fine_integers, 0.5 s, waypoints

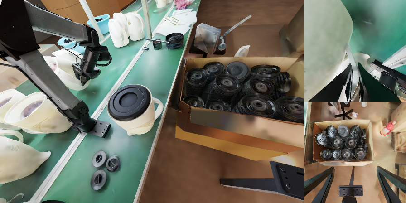R 275 -448 322, 48 0 -88, -1 -100 -1, 98. L 180 517 123, -47 59 -66, -13 -78 -61, 15. Camera -87 -17 441, 53 30 -79, 28 -94 -17
27465,-44774,32214,-30402,238,-7781,9820,17997,51663,12300,-23810,-510,6560,1462

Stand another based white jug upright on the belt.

27457,-44764,32223,-30399,231,-7782,9820,15092,59514,15913,-22280,1376,8985,0
